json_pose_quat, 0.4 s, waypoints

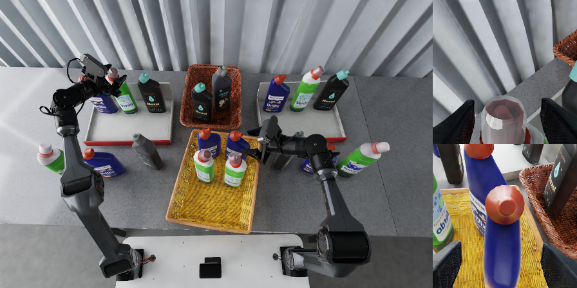R 358 -126 192, 34 79 -51, 92 -39 1, 67. L 612 334 250, 84 -41 -35, -52 -79 -33, 57. Camera -4 -8 926, 44 -1 -90, -2 -100 1
{"right": {"position": [0.358, -0.126, 0.192], "rotation": [0.270, -0.722, -0.484, -0.414], "gripper": 0.067}, "left": {"position": [0.612, 0.334, 0.250], "rotation": [0.026, 0.755, -0.324, 0.569], "gripper": 0.057}}

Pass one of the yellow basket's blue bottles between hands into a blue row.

{"right": {"position": [0.369, -0.098, 0.143], "rotation": [0.277, -0.719, -0.489, -0.409]}, "left": {"rotation": [0.025, 0.754, -0.325, 0.570]}}
